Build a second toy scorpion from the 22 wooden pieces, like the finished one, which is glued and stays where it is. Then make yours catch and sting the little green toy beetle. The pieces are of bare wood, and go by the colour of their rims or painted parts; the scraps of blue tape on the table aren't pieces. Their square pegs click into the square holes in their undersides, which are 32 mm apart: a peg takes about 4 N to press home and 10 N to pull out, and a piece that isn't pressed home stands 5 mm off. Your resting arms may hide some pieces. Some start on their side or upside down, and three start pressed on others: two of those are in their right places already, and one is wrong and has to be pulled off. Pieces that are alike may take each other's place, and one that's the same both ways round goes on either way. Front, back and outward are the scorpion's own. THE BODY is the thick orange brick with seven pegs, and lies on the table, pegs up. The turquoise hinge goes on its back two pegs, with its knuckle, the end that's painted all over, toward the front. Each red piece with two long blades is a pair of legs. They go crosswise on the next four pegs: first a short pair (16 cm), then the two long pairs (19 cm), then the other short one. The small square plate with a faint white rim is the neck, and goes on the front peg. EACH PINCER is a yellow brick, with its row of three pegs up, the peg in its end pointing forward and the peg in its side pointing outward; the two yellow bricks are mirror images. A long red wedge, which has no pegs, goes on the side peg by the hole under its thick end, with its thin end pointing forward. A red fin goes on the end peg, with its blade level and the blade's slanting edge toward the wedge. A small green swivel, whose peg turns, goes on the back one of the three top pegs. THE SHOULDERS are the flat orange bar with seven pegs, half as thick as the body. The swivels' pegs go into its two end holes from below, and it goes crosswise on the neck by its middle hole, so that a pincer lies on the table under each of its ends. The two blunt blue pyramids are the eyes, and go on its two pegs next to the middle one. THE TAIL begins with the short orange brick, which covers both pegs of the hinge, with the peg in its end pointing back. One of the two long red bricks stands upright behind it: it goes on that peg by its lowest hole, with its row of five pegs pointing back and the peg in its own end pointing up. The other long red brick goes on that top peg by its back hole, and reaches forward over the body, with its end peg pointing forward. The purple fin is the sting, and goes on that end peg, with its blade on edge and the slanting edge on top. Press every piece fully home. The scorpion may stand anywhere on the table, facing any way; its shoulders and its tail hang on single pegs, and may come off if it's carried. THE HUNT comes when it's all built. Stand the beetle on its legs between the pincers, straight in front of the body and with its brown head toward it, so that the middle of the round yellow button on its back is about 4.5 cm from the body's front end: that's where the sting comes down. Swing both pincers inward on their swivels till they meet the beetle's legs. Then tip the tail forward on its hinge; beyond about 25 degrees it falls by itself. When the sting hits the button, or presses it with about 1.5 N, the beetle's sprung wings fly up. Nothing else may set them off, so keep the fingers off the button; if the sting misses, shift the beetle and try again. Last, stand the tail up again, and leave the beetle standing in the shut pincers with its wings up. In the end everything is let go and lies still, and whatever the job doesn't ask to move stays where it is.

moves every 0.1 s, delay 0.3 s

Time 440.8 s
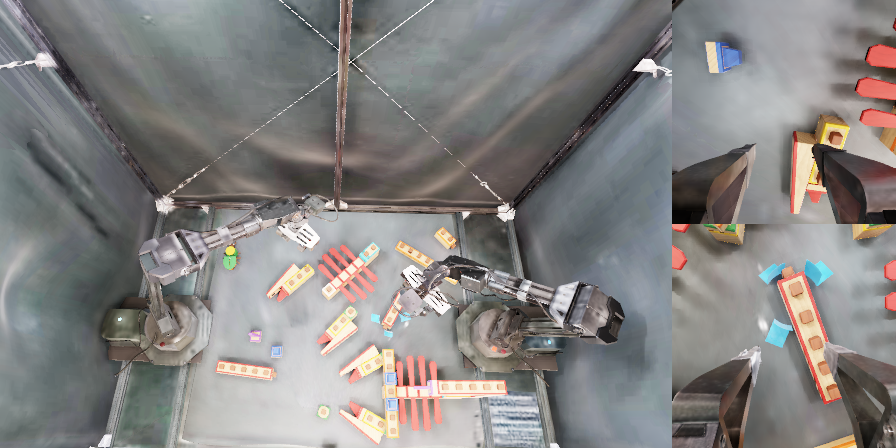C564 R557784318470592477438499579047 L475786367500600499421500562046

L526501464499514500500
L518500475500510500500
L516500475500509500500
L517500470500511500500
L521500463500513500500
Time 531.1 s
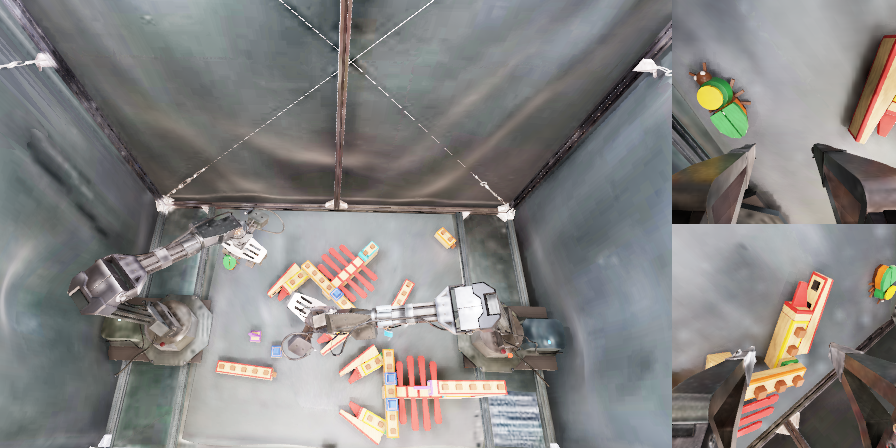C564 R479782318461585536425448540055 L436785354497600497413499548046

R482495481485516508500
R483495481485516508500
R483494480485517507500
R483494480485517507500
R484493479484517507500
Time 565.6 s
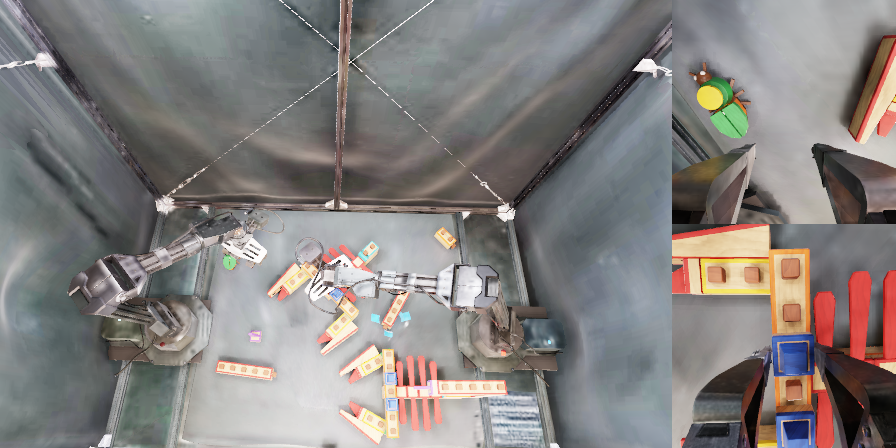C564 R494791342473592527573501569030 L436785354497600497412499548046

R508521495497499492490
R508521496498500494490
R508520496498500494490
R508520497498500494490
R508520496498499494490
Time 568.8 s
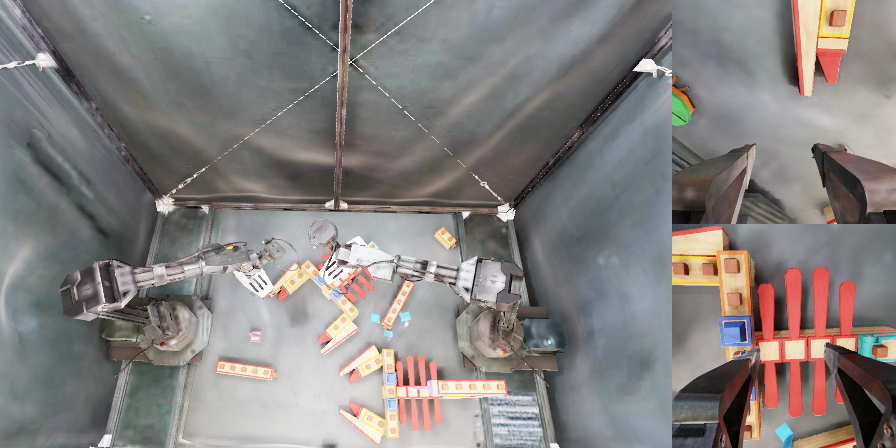C564 R506777350480595526573497568048 L445785333497600498431500572047

R528487517 L500500472500511500500
R529489514500502499500 L497500474500511500500
R533491512499501498500 L495500472500511500500
R539490515499502498500 L494500465500514500500
R530492513 L494501473500510501500
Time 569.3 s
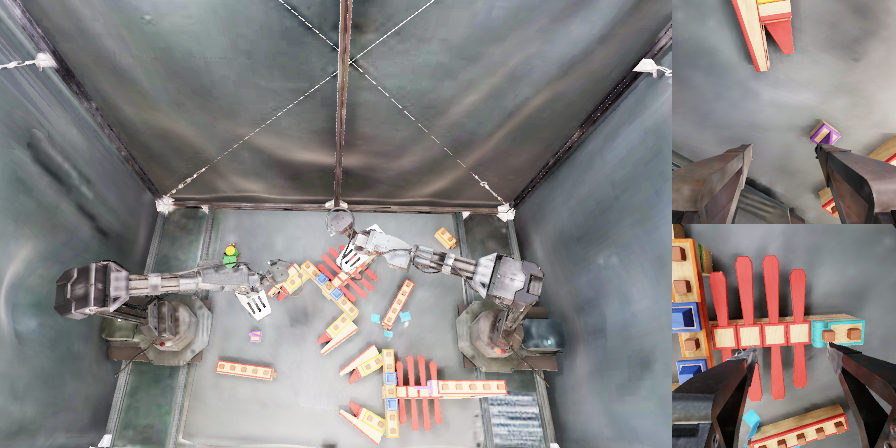C564 R518773356483595525573495568053 L446784321497600499443500582052

R531494511499502498505 L493501475500510500505
R535495509499501498505 L490501473500511500505
R541495511498501497500 L489501469500514500500
R530495510 L491501477500511500500
R530498509498502498500 L490501479500510500500
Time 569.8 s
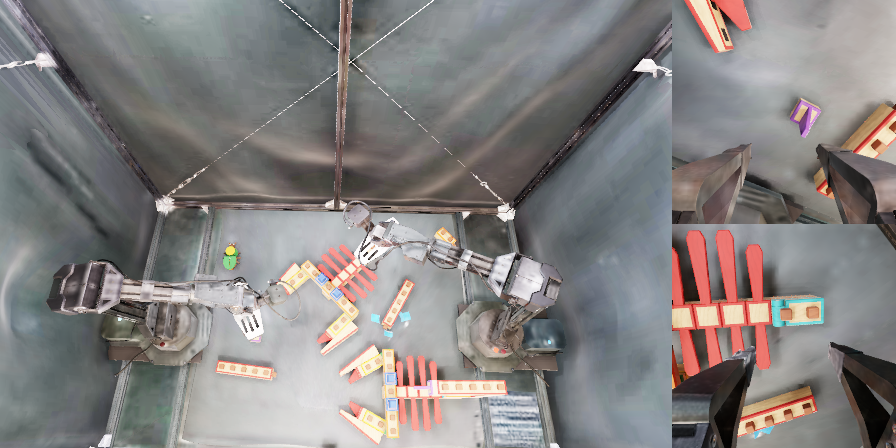C564 R533772361488596524573493568057 L444784308498600499459500591056

R534500508498501498500 L488502479500510501500
R541500510498502498500 L485502474500512501500
R531499509498502498500 L488502481500509501500
R530501508498502498500 L488502484500509500500
R533503508497502498500 L486502484500509500500
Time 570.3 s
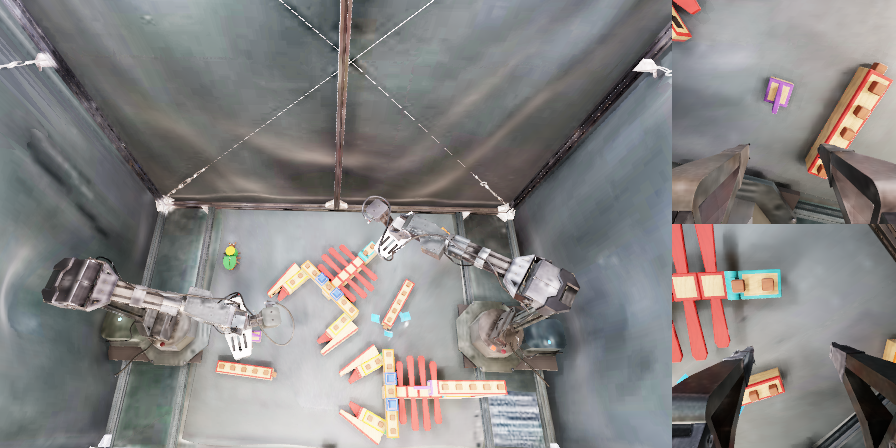C564 R547772364492597521573492567058 L440784298498600499474500597056

R540505511496502498500 L484502480500511500500
R530504509497502498500 L489502485500508500500
R529505510497502498500 L488503487500508501500
R531507511496501498500 L486503487500508501500
R535509513495503498500 L484503485500510501500
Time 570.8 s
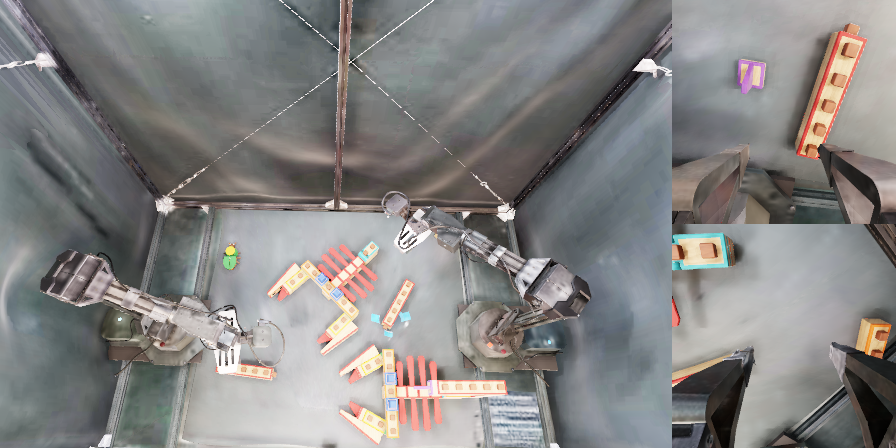C564 R561773368496598517574492566058 L436784290499600499488500599056

R537510518495504499500 L484504485500510500500
R536512518494503499500 L483507486501510501500
R530512516495503499500 L485507489501508501500
R530514516494503499500 L487511491500508500500
R531516516494502499500 L487516492500507500500
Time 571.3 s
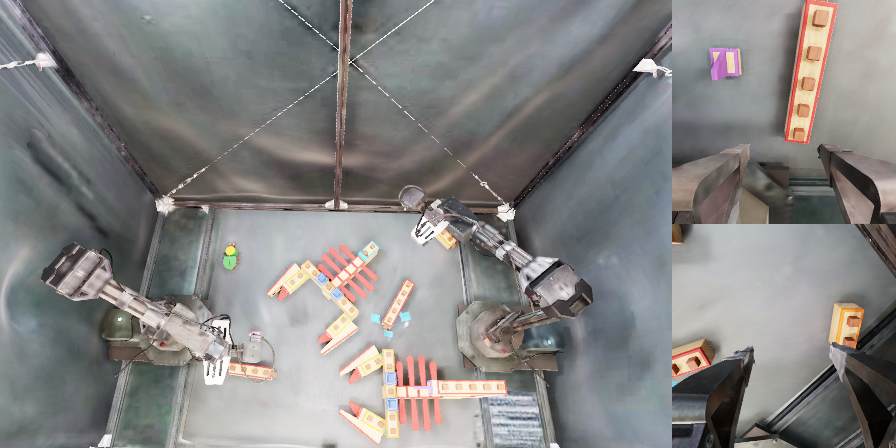C564 R575776374499599512575493566058 L430785284499600499501501600056

R524513513495502500500 L491514494500505500500
R522513513496503501500 L494516497501503501500
R523514513496502501500 L496519500
R517511511497502501500 L497515501
R515513509498502501500 L498513500
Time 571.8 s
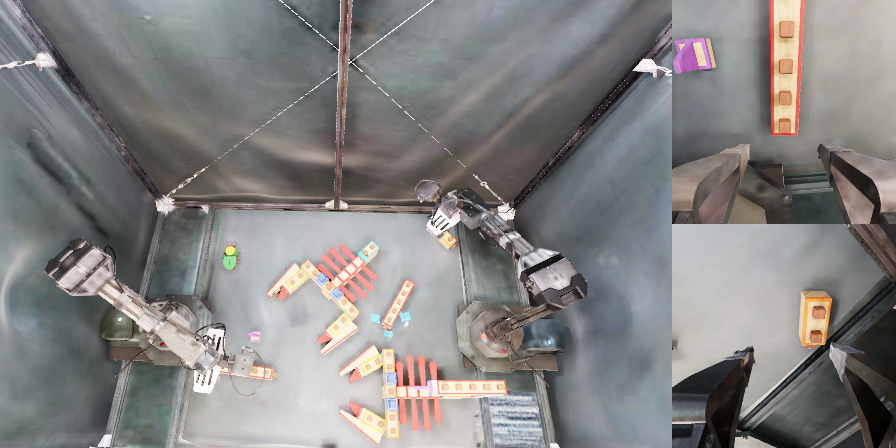C564 R588782380500600505577496564058 L426789280500600499511501599056

R511516508 L498512500
R509515506 L497511500
R507516503498502501500 L497509501
R504517500 L497507501
R502516500 L497506501
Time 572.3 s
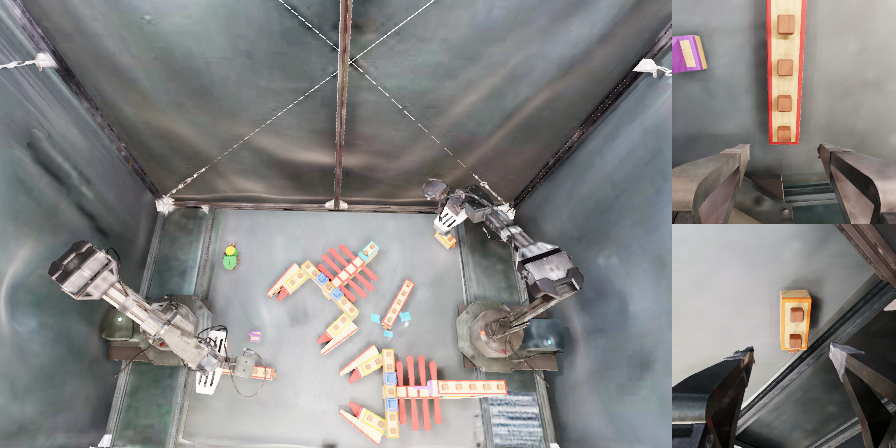C564 R595787384500600503577499564058 L426794280499600499511501599056

R502512499 L497505501
R502511499 L498504501
R501510500 L498503501
R501512499 L498503501
R501510500 L498503501
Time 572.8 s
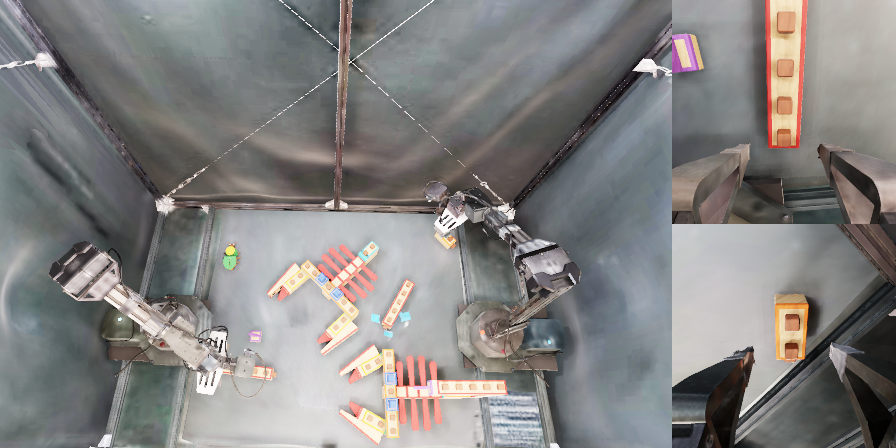C564 R596792384499600502578499563058 L426796280499600499511501599056

R502509499 L497503501
R501509499 L498503501
R501507499 L497503501
R501505499 L498502501
R502504499 L497503502
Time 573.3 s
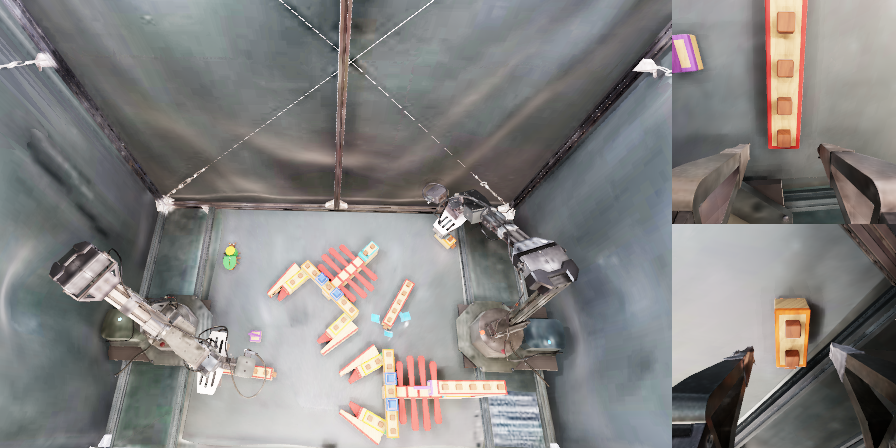C564 R596795384499600502578499563058 L426796280499600499511501599056

R501504499 L497503501
R502503499 L498502501
R502503499 L498502501
R501503499 L498502501
R501503499 L497502501
R502503499 L498502501
R501503499 L498502501
R501502500 L498502501
R501503499 L498502501
R501502500 L498502501
R501503499 L498502501
R501502500 L498502501
R501502500 L498502501
L498502501
L499502501
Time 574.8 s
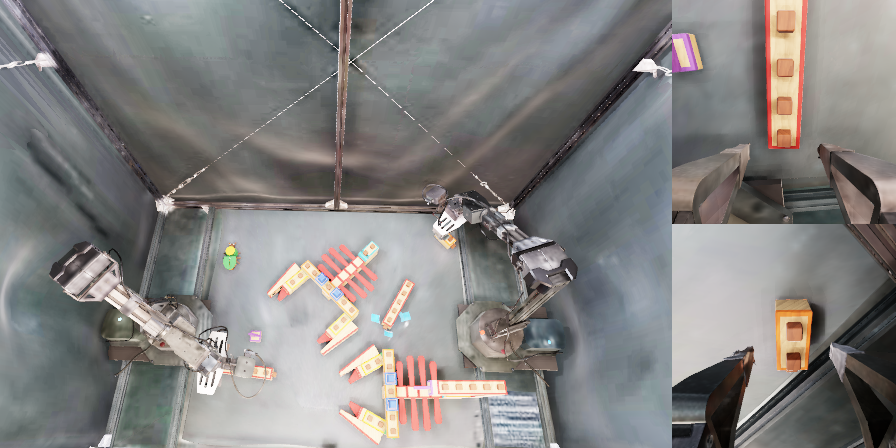C564 R596796384499600501578500563058 L426796280499600500512501599056

L498502501
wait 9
R500503500 L500503500
R500507500 L500507500
R500513500 L500513500
R501517500 L500516500
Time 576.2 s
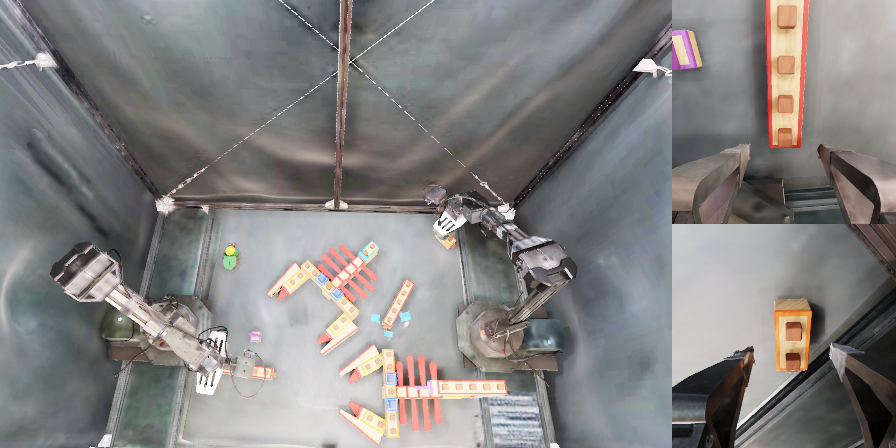C564 R596797384499600501578500562058 L425797281498600500512500599056

R501518499 L500517499
R501517499 L501516499
R500514499 L500514500
R501512499 L500511500
R501510498 L500508500
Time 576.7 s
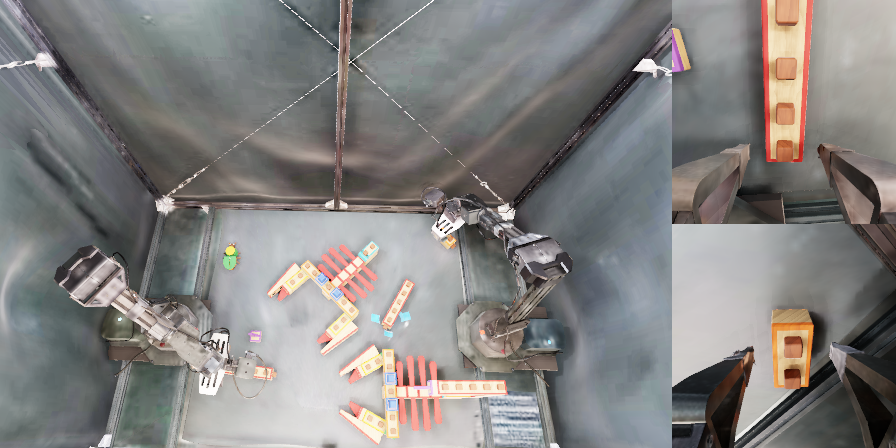C564 R596802385499600501578500562058 L425803280498600500512500599056

R500508498 L499507501
R500504498499500499460 L500504501500500500460
R500502498499500499460 L500501501500500500460
R500501498500500499460 L500500500500500500460
R500500499500500500471 L500500500500500500469
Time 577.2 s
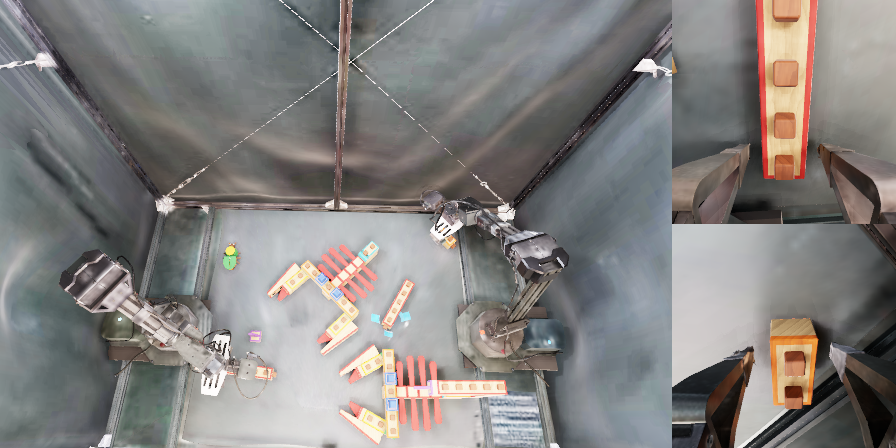C564 R596806385499600501578500562051 L425807280498600500512500599050

R500500499500500500471 L500500500500500500469
R499500499500500500471 L500500500500500500469
R500495499
R500491498
R499481500
R498471501
R493465498501505502490
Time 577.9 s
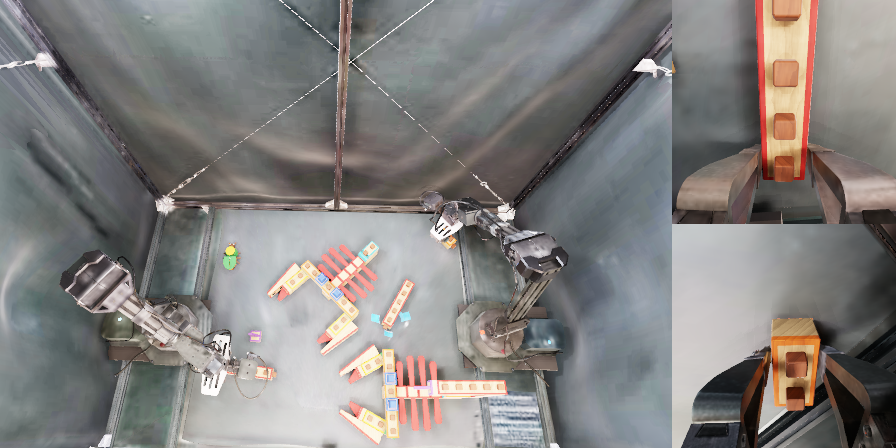C564 R596807384499600500578501562031 L425808280498600500512500599031

R489463494500509504490
R481467488499513507490
R477472483497516509490
R473476479496518510490
R472478476494518510490
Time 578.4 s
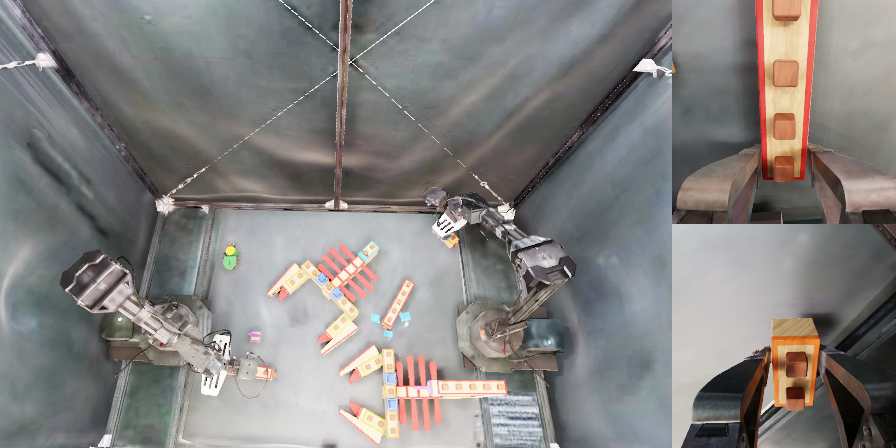C564 R595797381497600497582504556031 L425808280498600500512500599031

R472480474493518509490
R473481473492518509490
R473481472491517509490 L500495500
R472481472491516509490 L500490500
R471481473490516509490 L500480500
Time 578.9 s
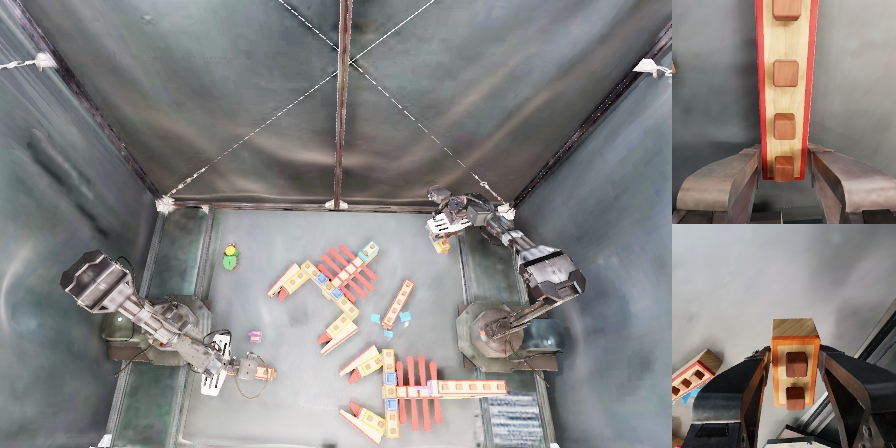C564 R585788373482598491593520530031 L425808280498600500512500599031

R470480473489516509490 L503473499
R469480474488515509490 L512466496498499498490
R468480475487514509490 L519462495499497497490
R478486482491509506490 L517472496499497497490
R480487485492507505490 L523475497499495497490
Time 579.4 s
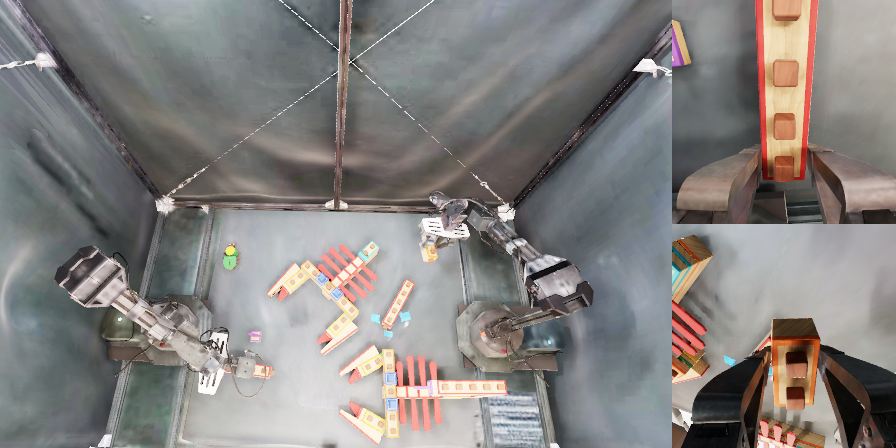C564 R574781362466593483594534500031 L424802281497600501512499599031

R478486486491508505490 L530474497499493496490
R476485485490508505490 L535471497499493496490
R473483486491507506490 L537472499500492496490
R472482487490507506490 L538473501500492496490
R471481489490507506490 L540473502500491495490
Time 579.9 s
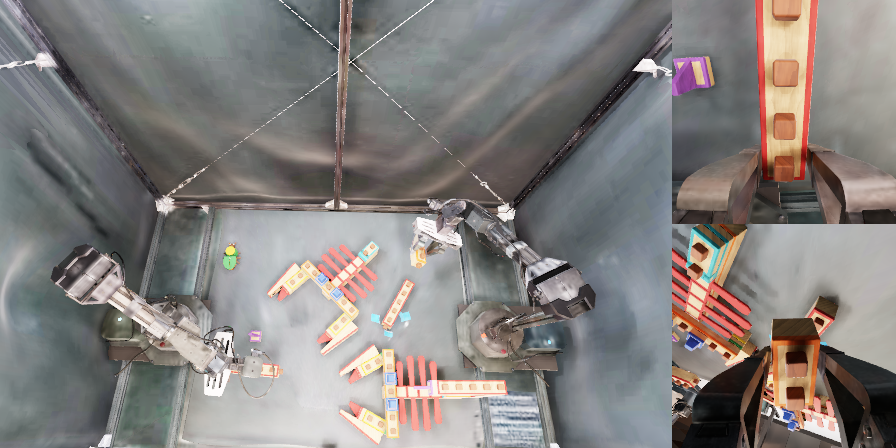C564 R564776355455586476589540478031 L433791279500600500507500600031

R479486492493504504490 L528481502500494496490
R479488492492504503490 L528480503500494496490
R476487492490505503490 L533476505500493496490
R471484490489505504490 L539472508500490495490
R479489492492503503490 L528479507500493496490
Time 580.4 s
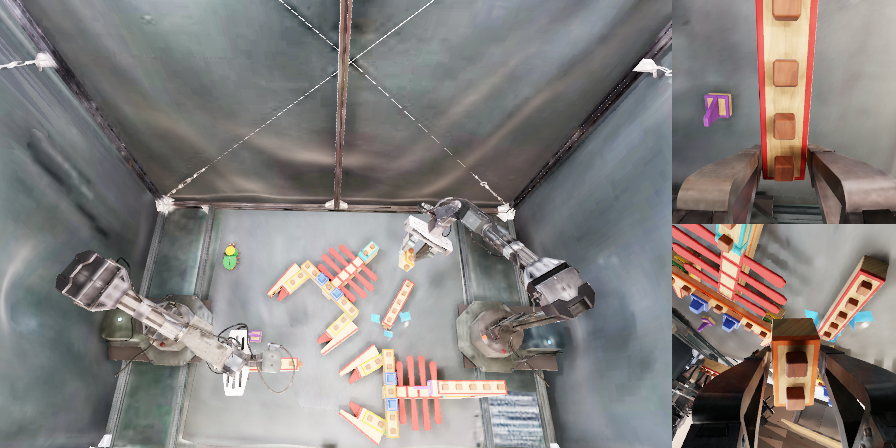C564 R555770351446579470583542463031 L446782279504600501497499600031

R478488492492503503490 L527478508500493496490
R474487492489504503490 L531475510500492495490
R468484490487504504490 L537471513500491494490
R477488491491502503490 L527478511500493495490
R477488491491501503490 L526478513501493495490
